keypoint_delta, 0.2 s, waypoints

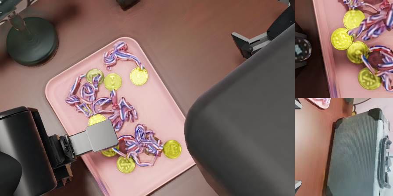R 182 798 298, -60 58 56, 69 1 73, 107. L -171 926 36, 0 100 0, 36 0 -93, 40. Camera 946, 0 98 18, 100 0 0

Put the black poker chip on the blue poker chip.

L500501501503500493498500508
